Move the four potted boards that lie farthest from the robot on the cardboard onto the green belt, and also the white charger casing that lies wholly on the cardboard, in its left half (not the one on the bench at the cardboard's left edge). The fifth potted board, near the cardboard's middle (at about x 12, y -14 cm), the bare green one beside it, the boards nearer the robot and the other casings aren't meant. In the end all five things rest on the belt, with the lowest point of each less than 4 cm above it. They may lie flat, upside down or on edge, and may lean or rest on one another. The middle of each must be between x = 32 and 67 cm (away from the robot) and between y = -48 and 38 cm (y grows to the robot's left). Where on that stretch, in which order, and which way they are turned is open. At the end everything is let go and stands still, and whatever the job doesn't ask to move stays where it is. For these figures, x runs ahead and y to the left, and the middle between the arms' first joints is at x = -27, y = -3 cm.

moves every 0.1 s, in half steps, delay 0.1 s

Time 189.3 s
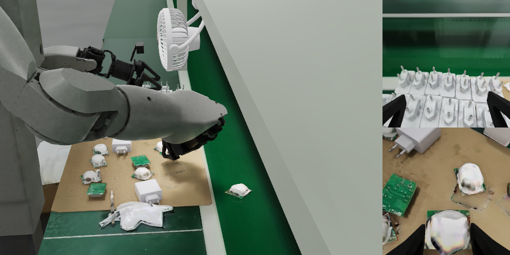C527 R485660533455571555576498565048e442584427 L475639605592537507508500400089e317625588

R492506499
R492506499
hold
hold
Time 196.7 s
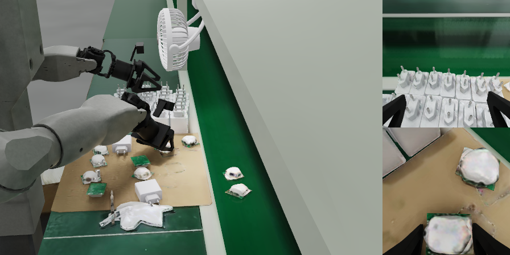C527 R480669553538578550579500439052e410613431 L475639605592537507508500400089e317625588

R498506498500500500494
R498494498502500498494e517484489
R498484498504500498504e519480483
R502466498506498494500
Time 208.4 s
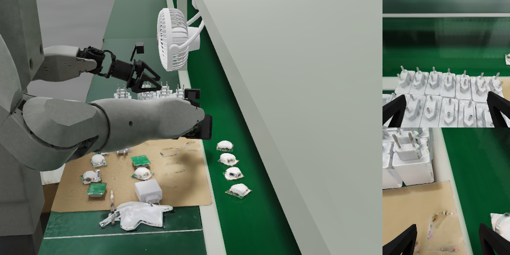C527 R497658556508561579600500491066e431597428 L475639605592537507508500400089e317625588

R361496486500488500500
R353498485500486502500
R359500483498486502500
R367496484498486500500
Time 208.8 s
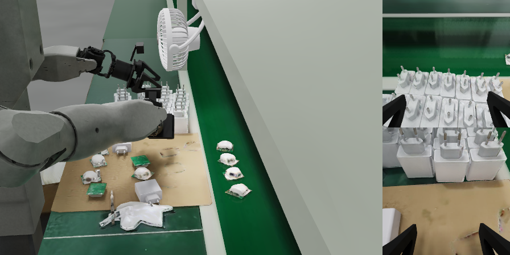C527 R470657554500561580600500500066e419598418 L475639605592537507508500400089e317625588

R393494488500490498500e450498466
R409494489500492500500e454502474
R448500492
R484502493
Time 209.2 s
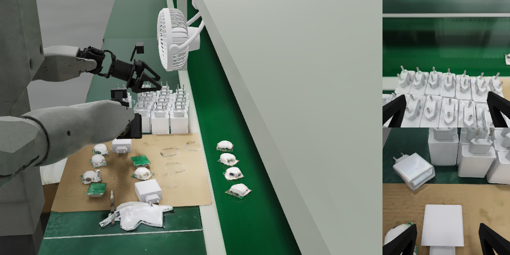C527 R448656552493560579600500508066e411597412 L475639605592537507508500400089e317625588

R508496499
R512496499
R510498499
R510496499
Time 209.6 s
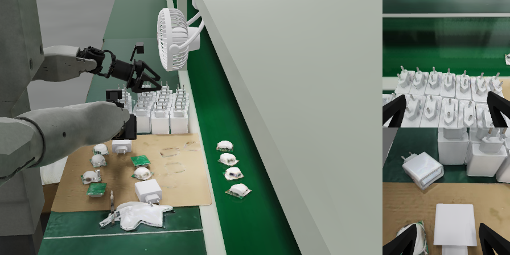C527 R446656552493560579600501508066e410598412 L475639605592537507508500400089e317625588

R510498499
R510498499
R508498499
R508496499
R510496499
R510498499
R510498499
R508498499
R516510505494500498500
R521524512490502497500
R521530516486502497500
R506528521484500497500
R503522516486498497500
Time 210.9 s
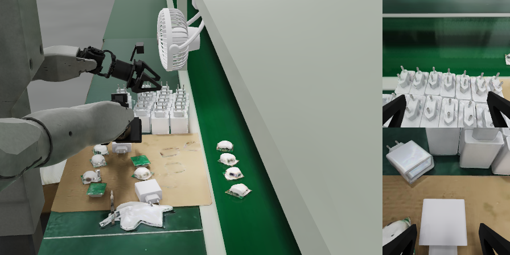C527 R450661553495567574600500507066e412599414 L475639605592537507508500400089e317625588

R507512513492500497500
R508506507496500498494
R506508502498500498494
R504508500498500500488
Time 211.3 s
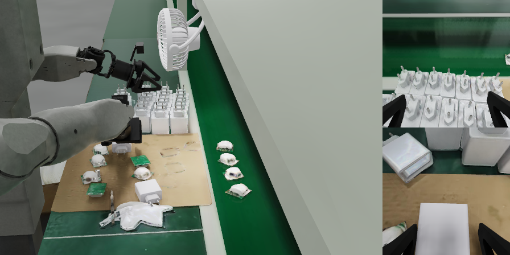C527 R450664555495570571600499508063e414601418 L475639605592537507508500400089e317625588

R504504500500500500488
R502500500500500500488
R502500500500500500488
R502500500500500500494
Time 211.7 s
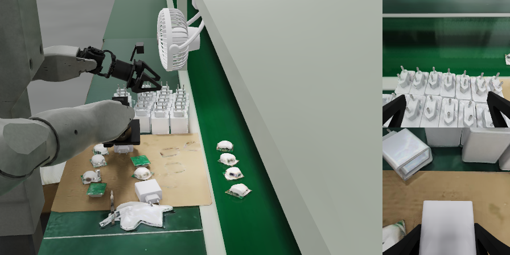C527 R450665555495571571600499508055e414601418 L475639605592537507508500400089e317625588

R502500500500500500494
R504490500502500500494
R506480500506500500504
R506466500512500499500
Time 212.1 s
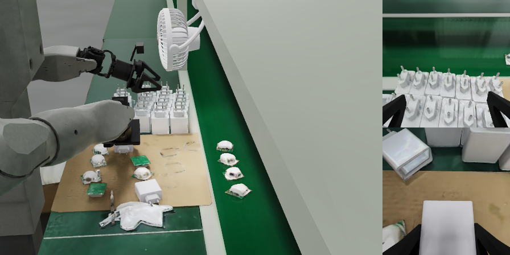C527 R450664555495570571600499508054e414601417 L475639605592537507508500400089e317625588

R508454501516500501500
R506460500514500501500
R502472498512500501500e485500489
R496484500506500500500e486502495
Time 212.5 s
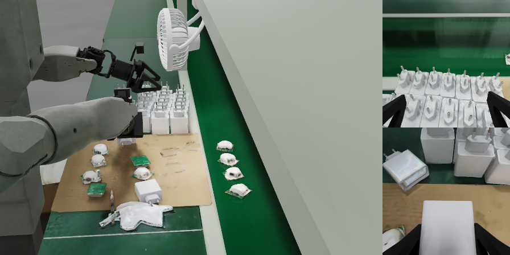C527 R452657555495564577600498508054e413599416 L475639605592537507508500400089e317625588

R492496499
R494500502
hold
hold
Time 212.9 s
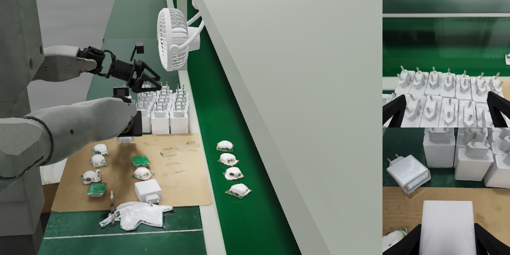C527 R452656555495562578600498508054e412600415 L475639605592537507508500400089e317625588

R538498499500504500500
R578498498500506500500
R626498499500512500500
R656492504502518498500
R662490506502520498500e538520553
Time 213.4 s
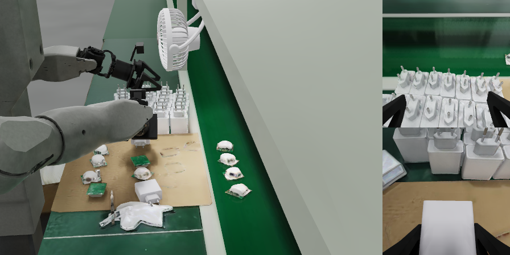C527 R467657554499563578600500502054e416600419 L475639605592537507508500400089e317625588

R652496507502520500500e536522557
R648500509502522500500
R640508506500520502500
R650498507500520500500
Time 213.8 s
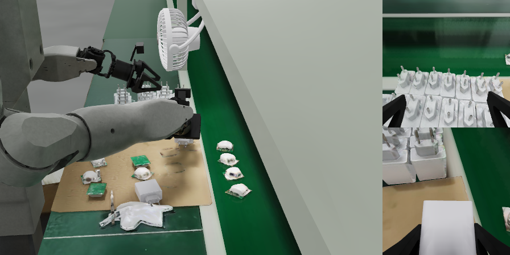C527 R497657554510562578599499488054e424603429 L475639605592537507508500400089e317625588

R660488506502520498500
R662484508502520498500e556504584
R656488510502520500500e555502594
R641502513500514500500
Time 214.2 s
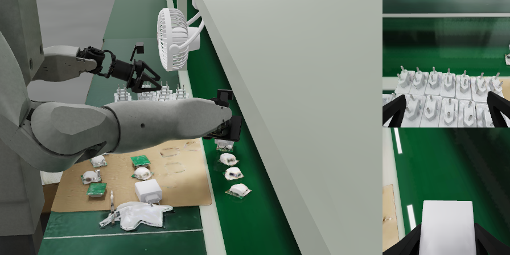C527 R528657553521562575596499473055e435603443 L475639605592537507508500400089e317625588

R627516514498506502500
R593528511488502503500
R562534509478502504500
R523524514486498505500
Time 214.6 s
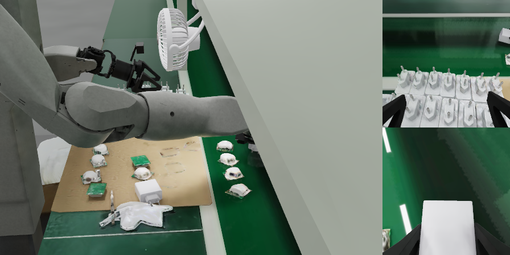C527 R550663553524567570595499468055e445601459 L475639605592537507508500400089e317625588

R507512513
R498510506500500500520
R500508496500500500520
R500506496500500500514
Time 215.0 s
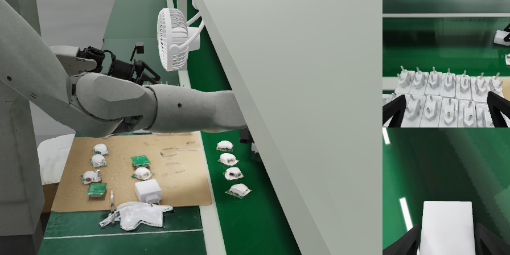C527 R551665555522570568595500469066e449599465 L475639605592537507508500400089e317625588

hold
hold
hold
R497472490
R492444475
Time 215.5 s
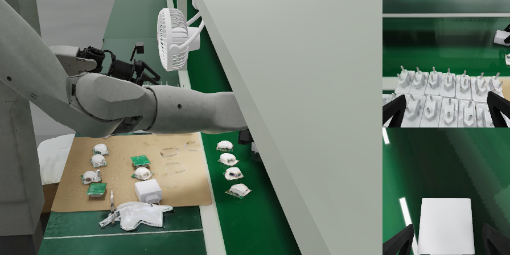C527 R551665555522570567595500469073e448599463 L475639605592537507508500400089e317625588

R482442441
R481452408
R483476406
R480500420
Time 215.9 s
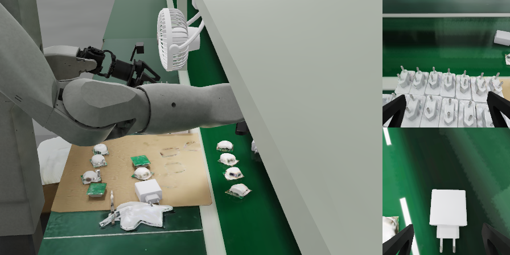C527 R548654545523569568595498470073e446597452 L475639605592537507508500400089e317625588

R483508461
R486500497
R495496508
R497496508
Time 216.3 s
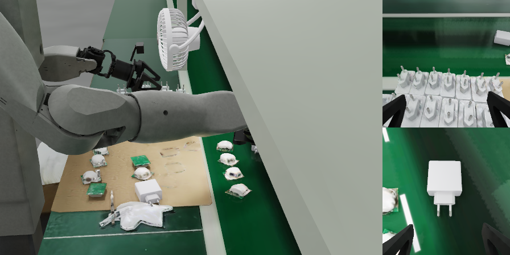C527 R546656537523571567595499469073e443597444 L475639605592537507508500400089e317625588

R500496504
R500496504
R500496504
R500496504
R500496504
R500498504
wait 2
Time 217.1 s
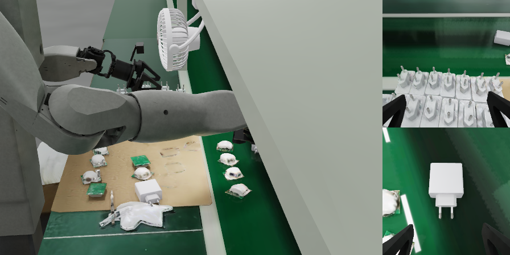C527 R546655537523571567595499469073e443597444 L475639605592537507508500400089e317625588

hold
hold
hold
hold
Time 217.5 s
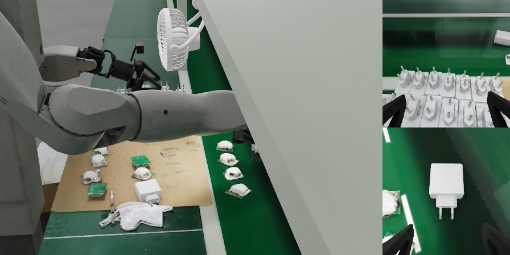C527 R546655538522571567595499469073e443597444 L475639605592537507508500400089e317625588

hold
hold
hold
hold
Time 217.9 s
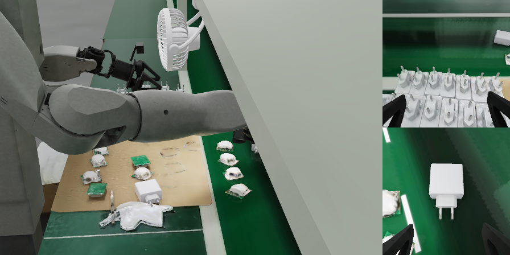C527 R546655538522571567595499469073e443597444 L475639605592537507508500400089e317625588

hold
hold
hold
hold
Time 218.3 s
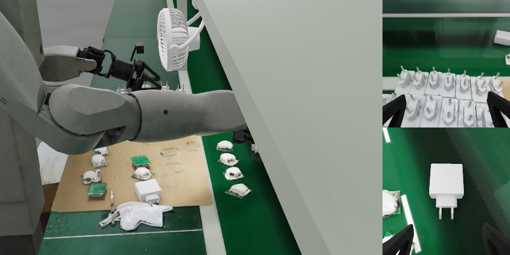C527 R546655538522571567595499469073e443597444 L475639605592537507508500400089e317625588

done
